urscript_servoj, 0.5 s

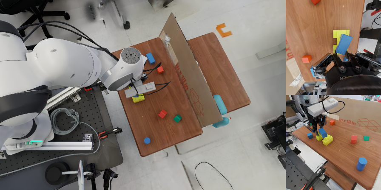R joints -7 29 13 -132 -17 160 -69, 508 73 45, 0 0 -100, -100 0 0, 37. Camera 447 -238 1029, 8 24 -97, 95 -31 0
servoj([-0.1254, 0.5099, 0.2267, -2.3098, -0.2998, 2.7893, -1.2041])
rq_move(150)

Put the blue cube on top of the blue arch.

servoj([-0.1700, 0.4063, 0.2813, -2.3414, -0.2508, 2.7186, -1.2417])
rq_move(84)
